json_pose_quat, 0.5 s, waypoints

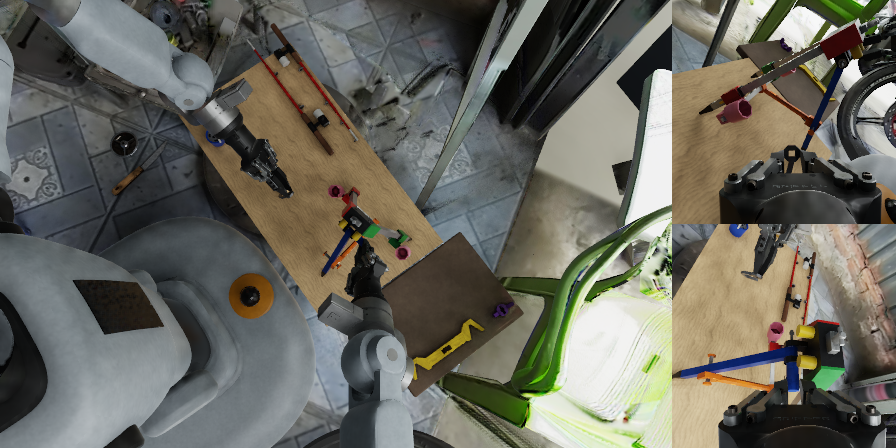R 433 -66 378, 42 59 -69, 78 16 61, 13. L 379 131 312, 15 -81 -56, -65 -51 57, 18. Camera 279 -181 1424, 13 17 -98, 81 -58 0
{"right": {"position": [0.433, -0.066, 0.378], "rotation": [0.006, 0.515, 0.761, 0.395], "gripper": 0.013}, "left": {"position": [0.379, 0.131, 0.312], "rotation": [0.411, 0.840, -0.275, 0.225], "gripper": 0.018}}

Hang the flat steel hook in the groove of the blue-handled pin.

{"right": {"position": [0.431, -0.067, 0.375], "rotation": [0.003, 0.517, 0.762, 0.391], "gripper": 0.000}, "left": {"position": [0.402, 0.072, 0.351], "rotation": [0.549, 0.746, -0.231, 0.299], "gripper": 0.000}}
